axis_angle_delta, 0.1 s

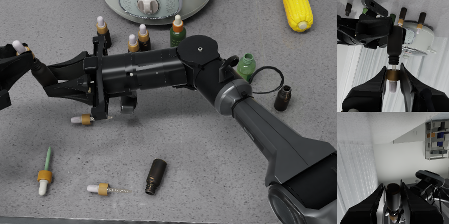R 387 183 141, -12 99 -8, -99 -11 5, 22. L 383 209 207, 69 -66 -29, 63 75 -20, 19. Camera 11 -15 690, 51 4 -86, 3 -100 -2

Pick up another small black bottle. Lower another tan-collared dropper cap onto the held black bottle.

right position: 0.0 0.0 0.0; gripper: 1.2
left position: -0.1 -0.3 -1.3; rotation: 0.97 0.06 0.24 0.5; gripper: 0.6
